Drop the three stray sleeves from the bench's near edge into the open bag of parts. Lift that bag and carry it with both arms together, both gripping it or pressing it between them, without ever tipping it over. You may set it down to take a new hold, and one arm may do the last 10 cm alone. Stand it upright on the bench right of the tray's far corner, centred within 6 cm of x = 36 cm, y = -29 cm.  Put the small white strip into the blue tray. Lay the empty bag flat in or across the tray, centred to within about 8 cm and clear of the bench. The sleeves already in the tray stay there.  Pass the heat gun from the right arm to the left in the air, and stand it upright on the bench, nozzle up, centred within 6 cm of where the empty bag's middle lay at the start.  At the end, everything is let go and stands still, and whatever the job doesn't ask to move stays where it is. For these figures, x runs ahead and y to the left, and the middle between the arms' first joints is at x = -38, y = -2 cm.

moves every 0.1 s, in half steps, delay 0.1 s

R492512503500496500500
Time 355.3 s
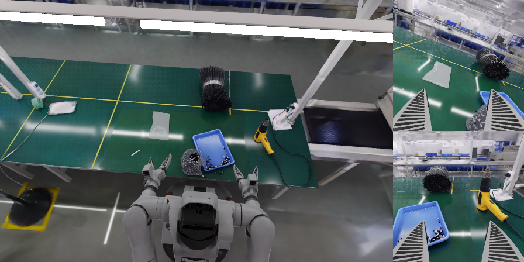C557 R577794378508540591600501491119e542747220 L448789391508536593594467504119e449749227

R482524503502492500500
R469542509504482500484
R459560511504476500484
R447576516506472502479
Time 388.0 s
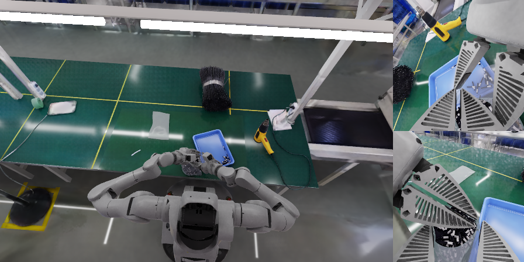C557 R502810399450562560577500564094e605775300 L508805404561566544501555416008e384745323

R492442501 L490442499
R492434501 L490434501
R490430503 L490430501
R494454506e501488540 L492454505
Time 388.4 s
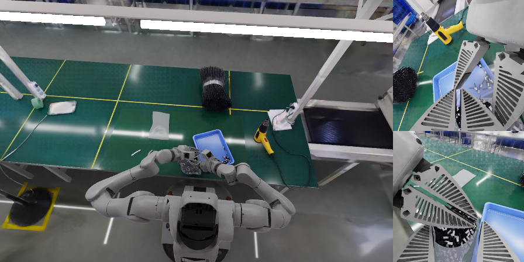C557 R500800397450562560577501564094e602776306 L506795402561566543500554416008e382742322

R499480508e513486517 L498480506
R502494504 L500494502
R500496502 L500496502
R500496502
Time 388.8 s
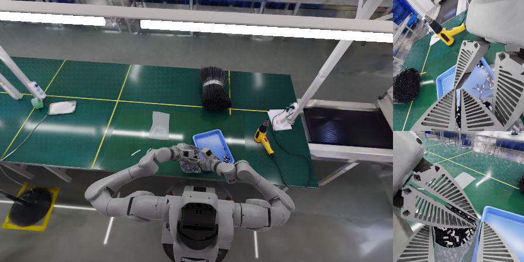C557 R500796398450562560577500564094e602775310 L505791403561566544501555416008e382741323

R500496502
hold
R511498507 L509498507
R519500515 L517498515
R534500527 L532496528
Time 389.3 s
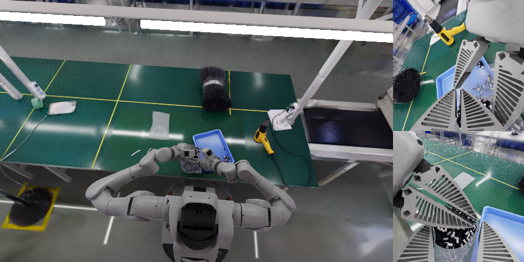C557 R501796399450562560577500564094e603774310 L506791403561566544501554416007e383741325

R545498535e550460492 L545492535
R554498542e554454492 L554488544
R560494549 L560486549
R560494549 L560486549
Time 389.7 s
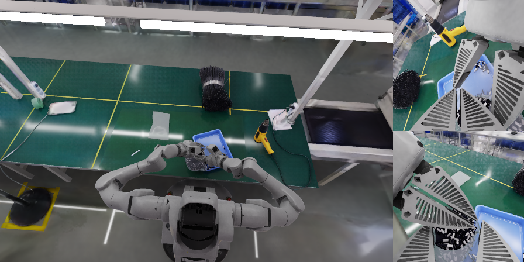C557 R510796405450562560576500565094e611767309 L515792410561566544501554416007e390745337

R560496547 L560488547
R560498547 L560490547
R562500547 L562490547
R541498531 L541490531
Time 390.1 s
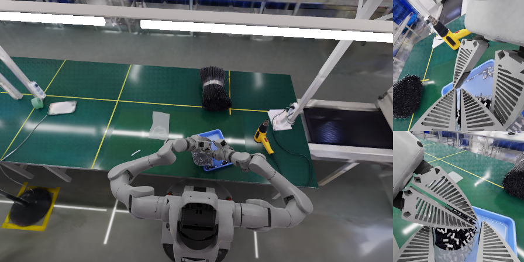C557 R521796414449562560576500564094e617761307 L527792419561566544501554416007e401748350

R541498531 L541490531
R553502540 L553494538
R562500547 L564492547
R541498531 L541490531
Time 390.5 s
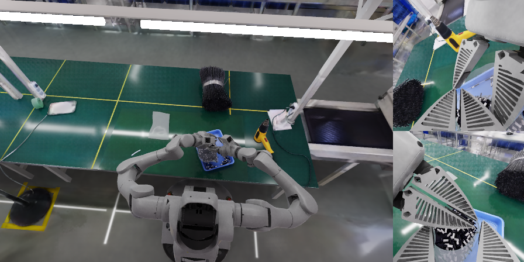C557 R531796421449562560577500564093e620757306 L536792425561567543501554416007e410748358

R543496533 L543488531
R553498540e500498502 L555492540
R564498549e498498506 L566490547
R541498531 L543490531
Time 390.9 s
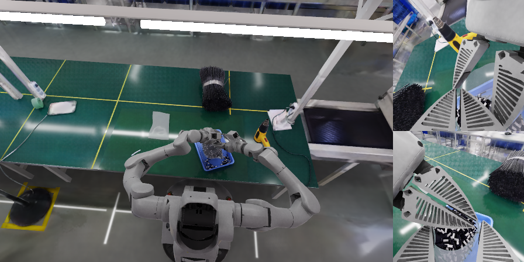C557 R540796427449562560576500564093e621755307 L545792432561567543501554416007e419747364

R541498533 L543490531
R553500540 L555492538
R564498547 L566490547
R543496533 L545488531
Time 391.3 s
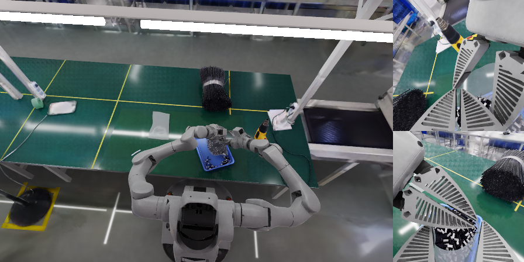C557 R549796434449562560577500564093e622754308 L554792439561567543501554416007e428745368

R543496533e493506513 L545488531
R555500540e491506517 L555492538
R564498547 L566492545
R541498533 L542490529
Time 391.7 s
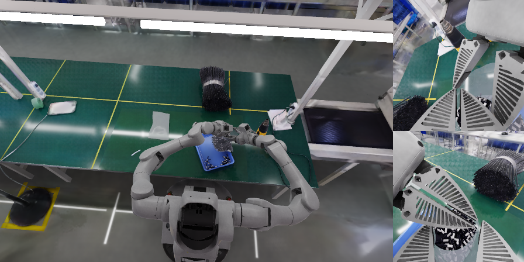C557 R558796441449562560576500565093e621753311 L563792446561567543501554416007e438743372

R543496533 L545488531
R555500540 L557492538
R564496547 L568490545
R541496531 L542490529
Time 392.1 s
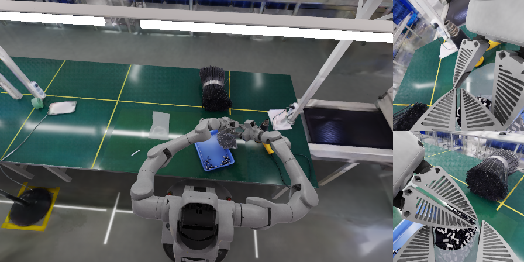C557 R567796448449562560576500564093e620752315 L572792453561567543501554416007e449739374

R541498531 L542492529
R553506540 L555498538
R545500535 L547496530
R534512527 L538506523
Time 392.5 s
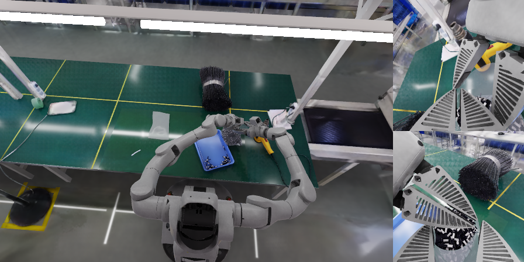C557 R576797454449562560577500564093e619752320 L581793459561567544501554416007e460734375

R536532525 L538524523
R532544522 L534538519
R524546518 L527540516
R513530509 L517524507500502500520
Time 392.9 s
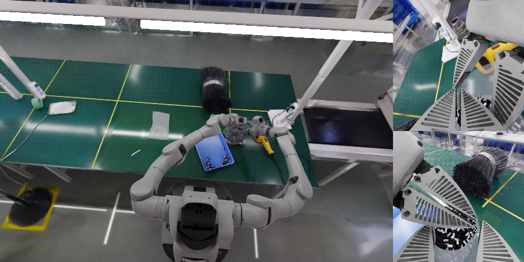C557 R582803459449561561577500564093e617753323 L587799464561566544501554416007e468730374

R506510504 L508504501500502500520
L508496497500502498516
L507500493
L506478479
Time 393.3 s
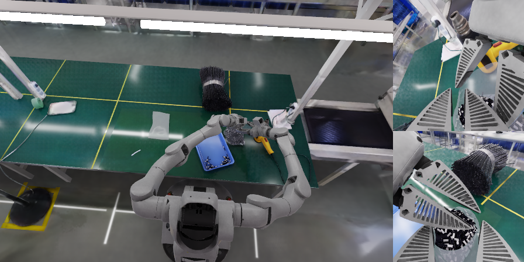C557 R583805459450562561577500564093e616754324 L587801465560566544501555416025e471729373

L507458467
R503506512500510502490 L491452461
R510510523500520502490 L479454458
R503516518498520502490 L458466457
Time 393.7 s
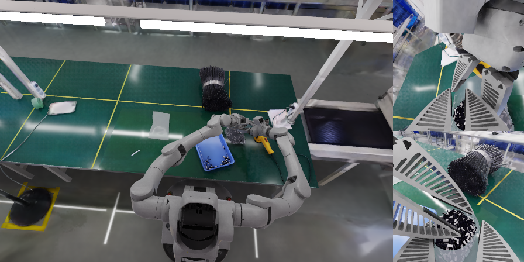C557 R585805462453561564580499560093e615755324 L588792458562566543501554416026e465732374

R501518512498518502490 L446478458
R499516510498516502490 L443486460
R496514502496508502490e486518501 L460494475
R494512498e488512503 L468496482
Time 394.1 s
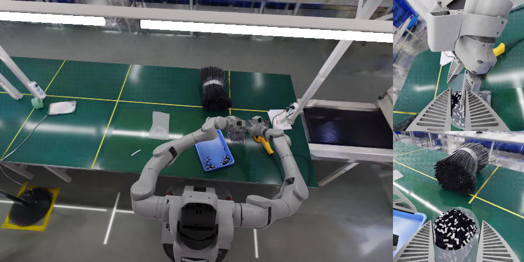C557 R586807465461561569587499550093e613757324 L580787449562566543501554416026e454737375

R496514498 L468494480
R500514498 L470492480
R500514500 L475496484
R500514498 L479496488
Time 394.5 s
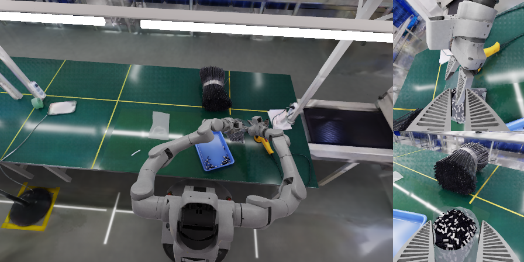C557 R586808466461561569587500549093e612759325 L575785445562566543501554416026e449739374

R502514496 L481498491
R502516496 L486498495
R502516496 L488498495
R502516494 L488496495
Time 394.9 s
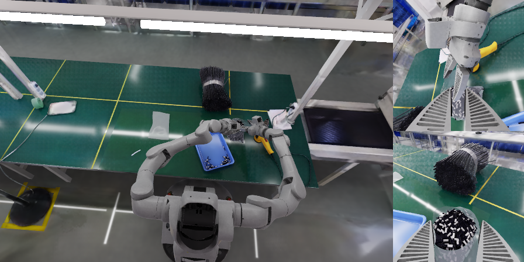C557 R586808467461560569587500549093e612759325 L572785443562566543501554416026e446740374

R502516494 L488498495
R502518494 L490498495
R502518494 L492498497
R504518494 L494498500
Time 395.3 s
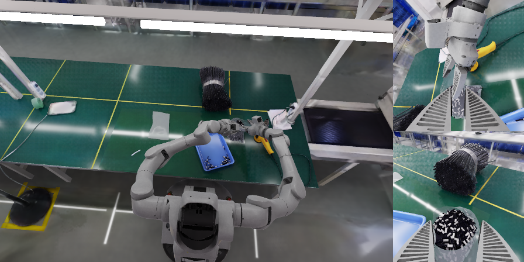C557 R586808467461560569587500549093e611759325 L570784441562566543501554416026e444740374

R503516492 L496500502
R503516492
R501516492
R501516492
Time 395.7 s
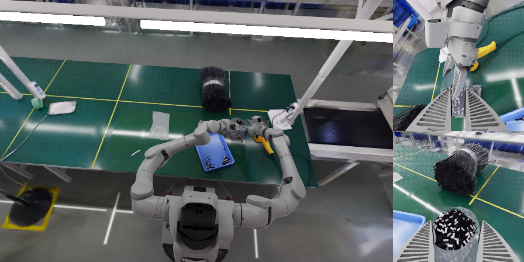C557 R586808467460560569587500549093e611759325 L570784442561566543501554416026e444740374

R501516492
R503516492
R503516492
R501516492
R501516492
R503516492
R503516492
R501516492
R501516492498502498528 L488504497502496500500
R503516492498502498528 L478506496502494498500
R502508494498500500518 L467512495502490496500
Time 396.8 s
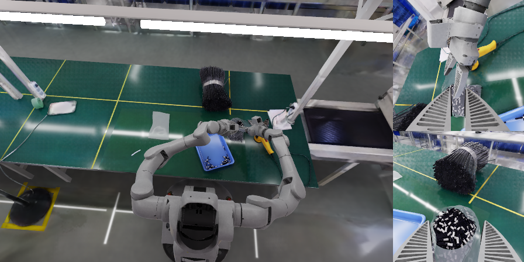C557 R586810467461561569587500549109e611759325 L568784441561566544502555416026e442742373

L459514495502486494500
R506490496 L437524489501480492506
R507484487 L417532485501474490506
R509480483 L400544478501468488507
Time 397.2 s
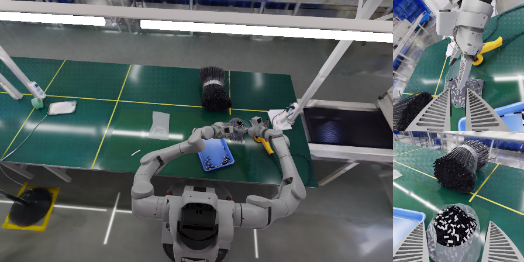C557 R587809466461561569587500549119e612759324 L558786440559561553515556419030e436751367

R508480479 L394548474501466486505
R510478479 L391552469501466486507
R510478477 L391552467501466486505e462596377
R510480473 L393552466501466486507e471590364
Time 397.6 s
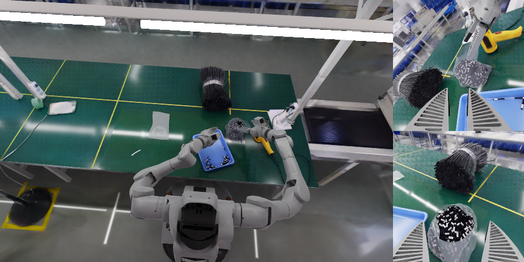C557 R589805462461561569587500549119e615757321 L536791438550553569540556428037e426768350

R510482471 L399558462499468484505
R508488469 L403552462499470484506
R505488467 L403548464501468484505
R503496458 L405546465501468484507
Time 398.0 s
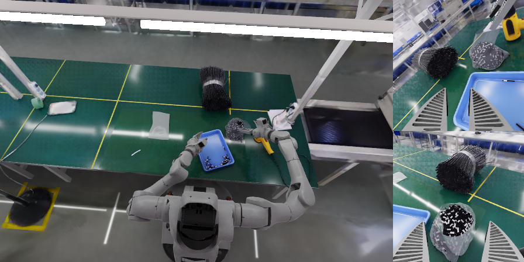C557 R591801457461561569587500549119e619755316 L512799434536547581563552442045e421782322

R502504450 L405546463501468484505
R500514444500502500493 L405544465503468484506e520516346
R500516444500502500493 L407544465503468482505e526504353
R503526436498500502492e507506437 L403546466501468482507
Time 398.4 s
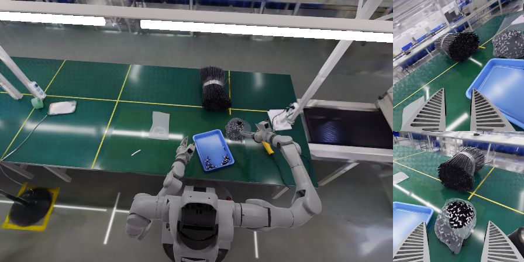C557 R592799448462560570588499548114e622753306 L490805430520541589580546461052e422786294

R511528435e501512436 L405546467501468482505
R517540438498500502493 L405544469503466482506
R524538446498502502495 L403544472503466482505
R537534459498502502493 L404540474503466482507
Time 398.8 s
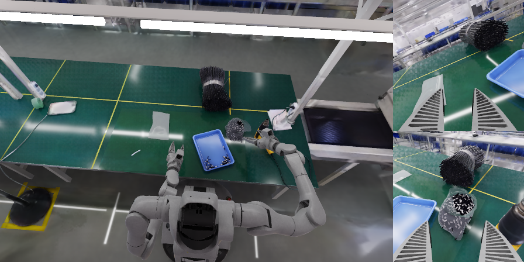C557 R597802438463559571588499547104e623754295 L468813425502537593591537483059e428784273

R546534468498502502495 L406538475503466482505
R557526483500502500493e491516485 L416534483503466482507
R556522492e490518495 L427528488503466482505
R556516500502502504494 L421528492505468484506
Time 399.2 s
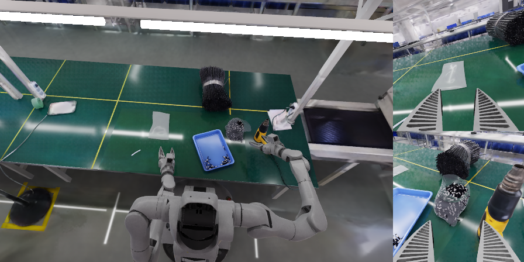C557 R607808433463560571589500546094e623755290 L448820421483536592596527507067e435782263

R559512505 L411530495505470486500
R559514505504502502495 L404532498503472486505
R559508509 L398530504505472486500
R553508508502502500495 L397528512507470485506e505514532
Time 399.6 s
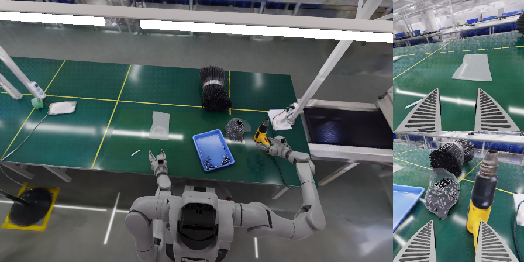C557 R618812433463559572589500545087e622756291 L428826420467537587594518528073e442782263

R551504510502504500500 L399528518507468483505e502520544
R545502508 L397524522507466485507
R539502507 L402524524507466483505
R529500508504500502500 L420520522507472485505e496518556
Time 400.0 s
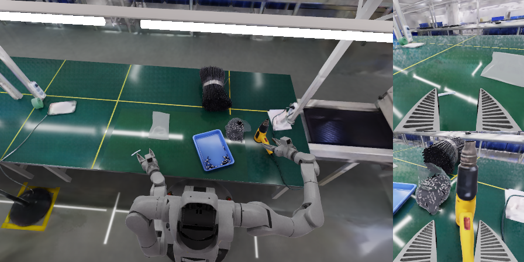C557 R628815433465559573590500544083e622757295 L405833421452538579587509549080e443786270

R523498508 L435514521505476488500e484514549
R517498507502500500495 L451506516504484494500
R515496507502502500495 L471504514504490496500
R506496504 L489504507502494496500
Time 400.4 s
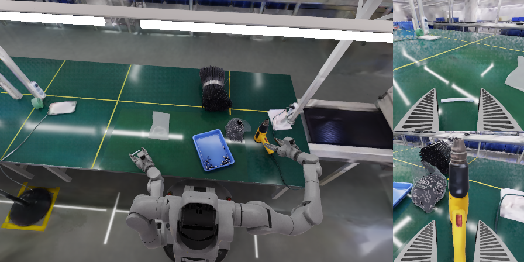C557 R633815434465558573590500543079e621757298 L393836424443540572579502561083e442788278

L498498504e489500507
Le488500501
R498496502 L502498504
R498496502
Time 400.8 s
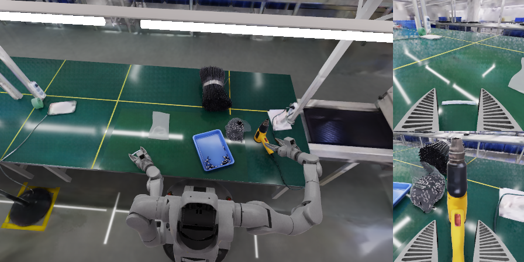C557 R633815434465558574590500543077e621757298 L392836425442540571578501563083e441788279

hold
hold
L500512504
L499520508
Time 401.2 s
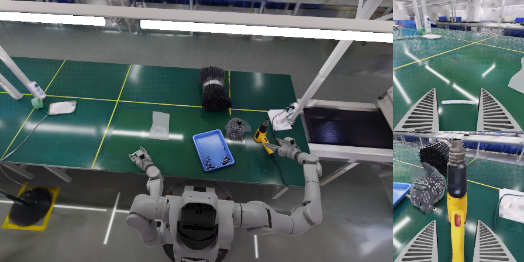C557 R633815434465558574590500543077e621757298 L392837425442541571578501563083e441788279

L497518510502502500500
L497508508e476498504
L494506504e476498504
L492506503
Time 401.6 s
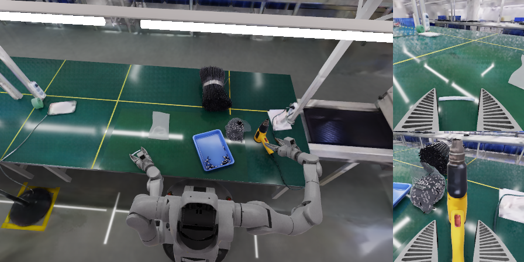C557 R633815434465558574590500543077e621758298 L392840426443541571578500562083e439789281

L494510502
L496506504
L498504504
L498504504
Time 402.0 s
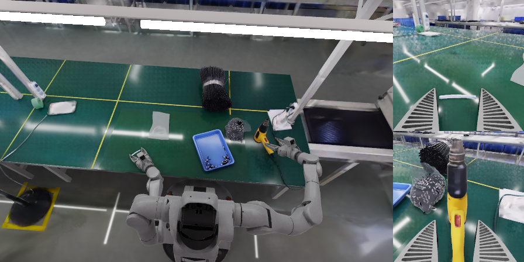C557 R633815434465558574590500543077e621758298 L391843426443541571578500562083e438789281

L498504504
L498506502e486498503
L498504502e486498503
L498504500
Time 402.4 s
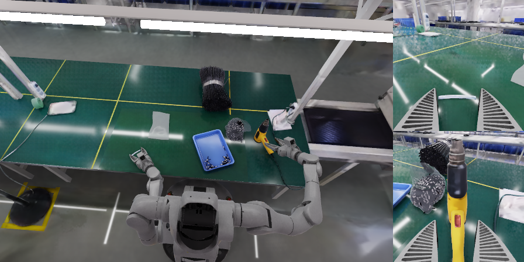C557 R633815434465558574590500543077e621758298 L391843427443540572578500562084e437789282

L500504498
L500504498
L500504498
L500504498
L500504498
L500504498
L500504498
L500504498
L500504498
L500504498
L500504498
L500504498500500500489
L500502498500500500489
L500502498500500500482
